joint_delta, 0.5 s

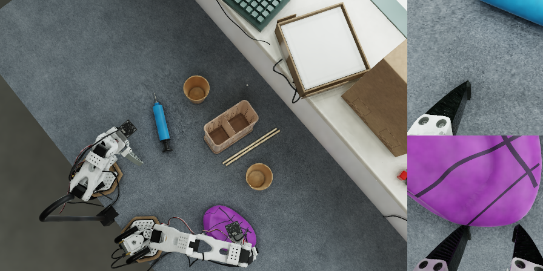R joints 44 50 -42 83 38, 186 -322 21, -2 -3 -100, 97 -23 -2, 45. L joints -27 -103 90 73 -106, 114 154 29, 47 18 -86, 10 -98 -14, 110. Camera 153 -175 1485, 10 13 -99, 80 -60 0

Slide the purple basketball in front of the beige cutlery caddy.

R369202973333390499
